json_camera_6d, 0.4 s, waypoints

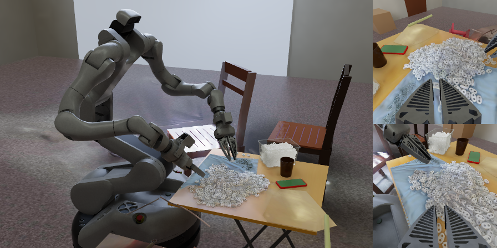R 62 217 1706, 59 53 61, 56 28 -78, 20. L 218 159 1861, 21 87 -44, -96 9 -26, 17. Base. Camera 854, 0 -94 -34
{"right": {"position": [0.062, 0.217, 1.706], "rotation": [0.583, -0.802, 0.130, 0.561, 0.281, -0.778], "gripper": 0.020}, "left": {"position": [0.218, 0.159, 1.861], "rotation": [0.190, -0.475, -0.859, -0.960, 0.094, -0.265], "gripper": 0.017}, "base": [0.000, 0.000, 0.000]}

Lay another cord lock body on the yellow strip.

{"right": {"position": [0.062, 0.217, 1.706], "rotation": [0.583, -0.802, 0.130, 0.561, 0.281, -0.779], "gripper": 0.020}, "left": {"position": [0.252, 0.130, 1.989], "rotation": [0.215, -0.515, -0.830, -0.946, 0.103, -0.309], "gripper": 0.014}, "base": [0.000, 0.000, -0.001]}
